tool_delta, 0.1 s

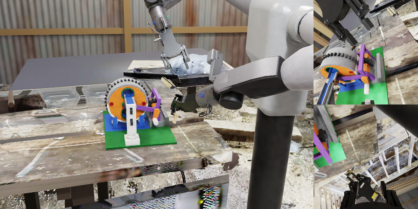R 75 312 1158, 35 84 -42, 93 -35 6, 45. L 61 414 1051, -52 48 70, 82 52 24, 10. Camera 531, 0 36 93, 100 0 0

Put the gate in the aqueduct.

R500500500500500500501 L510504500502510509490
